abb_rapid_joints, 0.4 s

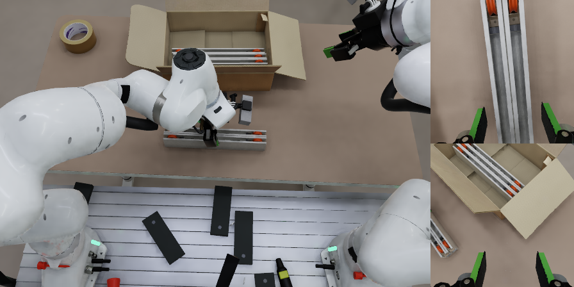R joints 54 -55 -36 -147 -18 132 -17, 426 -283 307, 40 44 -81, 74 -67 0, 61. L joints 10 -13 -62 -140 -25 140 59, 300 9 64, 0 -15 -99, -100 1 0, 65. Camera -196 -9 1026, 43 1 -90, 4 -100 0
T_ROB_R: MoveAbsJ [53.6,-54.8,-35.9,-146.5,-18.5,131.9,-17.4], vmax, fine, tool0;
T_ROB_R: g_MoveTo 60.9;
T_ROB_L: MoveAbsJ [10.3,-12.6,-61.7,-139.9,-24.6,140.3,59.0], vmax, fine, tool0;
T_ROB_L: g_MoveTo 65.4;

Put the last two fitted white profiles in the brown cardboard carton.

T_ROB_R: MoveAbsJ [53.6,-54.8,-36.0,-146.5,-18.5,131.9,-17.4], vmax, fine, tool0;
T_ROB_R: g_MoveTo 60.2;
T_ROB_L: MoveAbsJ [12.9,-7.4,-64.9,-141.1,-20.0,145.2,56.0], vmax, fine, tool0;
T_ROB_L: g_MoveTo 25.7;
